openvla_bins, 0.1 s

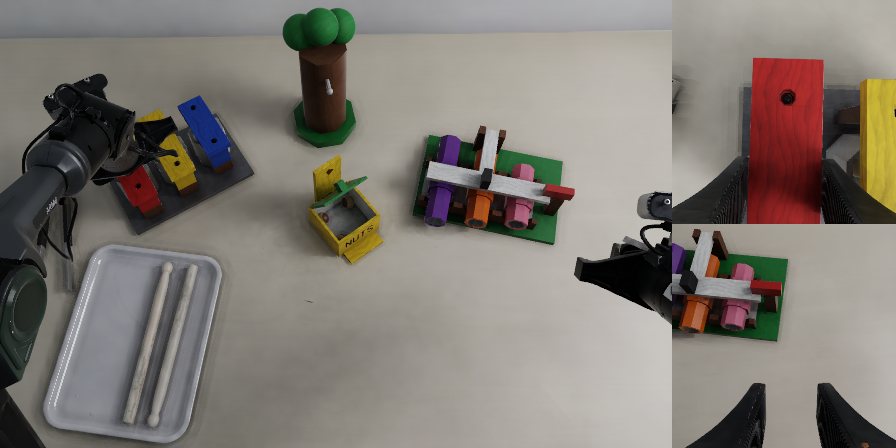R 331 36 684, 7 -24 97, 99 11 -4, 27. L -301 -90 878, -21 7 98, 85 -47 22, 38. Camera 856, 0 -41 -91

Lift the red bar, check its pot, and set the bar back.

128 128 128 128 128 128 72 128 128 128 128 128 128 79
